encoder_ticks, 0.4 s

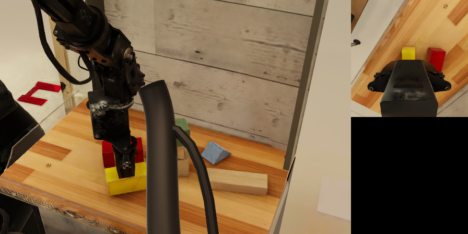R joints 1 6 42 2 43 -127, 245 5 54, 0 1 -100, 81 58 0, 42. Camera -144 -227 453, 75 30 -59, 37 -93 0
2058,2115,2522,2071,2536,605,42

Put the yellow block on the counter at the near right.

2058,2168,2537,2075,2468,589,42
